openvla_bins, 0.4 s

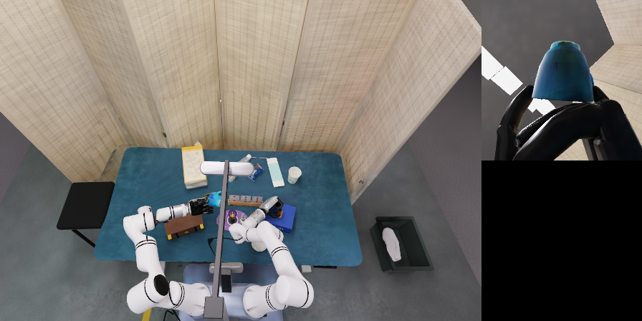R 211 285 1415, 45 63 64, 31 -78 55, 25, tips -22 102 112, -42 123 138, -43 79 93, -54 79 74, -68 84 61. L -131 182 1220, 54 -67 -51, 64 -7 77, 60, tips 35 83 128, 53 137 138, 49 78 87, 63 78 74, 72 83 55. Camera 1402, 2 -56 -83

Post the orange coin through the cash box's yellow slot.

128 129 130 127 128 128 112 127 126 131 128 132 129 128 128 128 128 128 128 128 128 128 128 128 128 128 128 128 125 128 128 128 128 128 128 128 128 128 128 128 128 128 128 128
